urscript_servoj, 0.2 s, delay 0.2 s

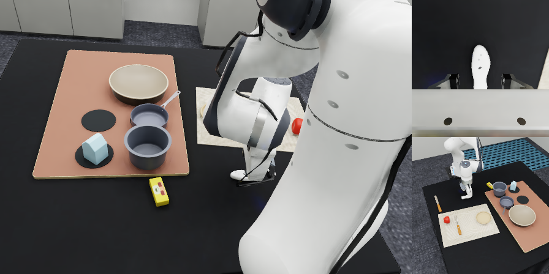R joints 28 11 -30 -161 25 168 116, 358 -53 69, -1 0 -100, 99 -14 -1, 60. Camera -202 251 727, 69 -21 -69, -15 -98 15
servoj([0.4909, 0.1835, -0.5248, -2.8018, 0.4406, 2.9330, 2.0333])
rq_move(64)

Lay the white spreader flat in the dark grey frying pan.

servoj([0.3232, 0.2868, -0.3078, -2.7619, 0.6721, 3.0083, 1.8594])
rq_move(62)
